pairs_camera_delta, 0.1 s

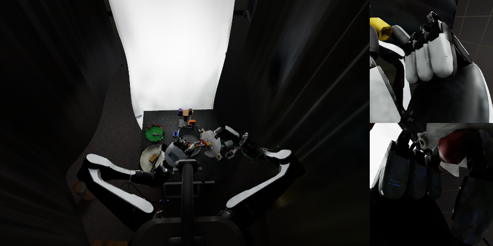R 143 103 1057, -78 13 -61, 47 77 -43, 26, tips 39 97 69, 43 48 76, 23 76 1, 39 72 -12, 53 71 -25. L 41 110 969, 91 -3 42, 29 -66 -69, 19, tips 34 -95 75, 36 -53 81, 15 -76 10, 30 -76 -4, 44 -76 -15. Camera 1157, 1 -54 -84

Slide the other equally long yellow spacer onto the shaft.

R: rotation rx=+0.1 ry=+0.1 rz=+0.0 grip=-26 thumb thumb_x=+0 thumb_y=+0 thumb_z=+0 index index_x=+0 index_y=+0 index_z=+0 | L: position x=+5 y=+2 z=+0 rotation rx=+0.6 ry=+0.8 rz=+1.3 grip=-19 thumb thumb_x=+0 thumb_y=+0 thumb_z=+0 middle middle_x=+0 middle_y=+0 middle_z=+0 ring ring_x=+0 ring_y=+0 ring_z=+0
